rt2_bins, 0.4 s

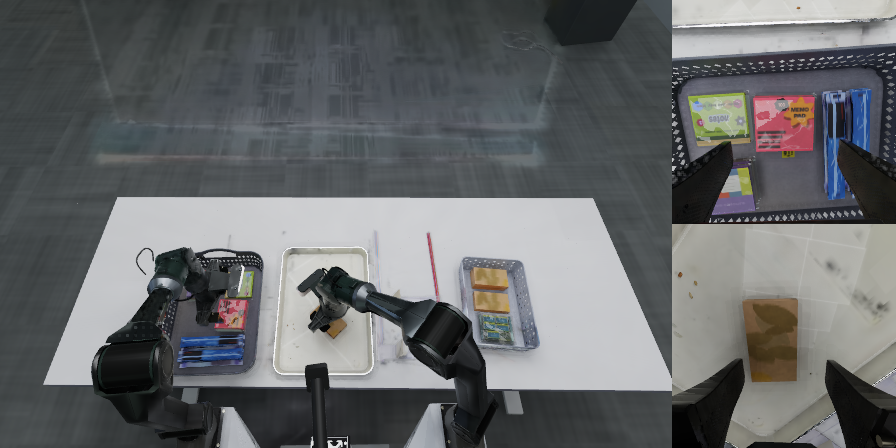R 253 -10 58, 5 0 -100, 68 -73 4, 73. L 271 275 115, -1 -15 -99, -100 4 1, 89. Camera -84 -18 1031, 54 0 -84, -1 -100 -1

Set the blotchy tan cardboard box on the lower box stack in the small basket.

0 128 134 114 126 130 132 63 128 128 128 128 128 128 22
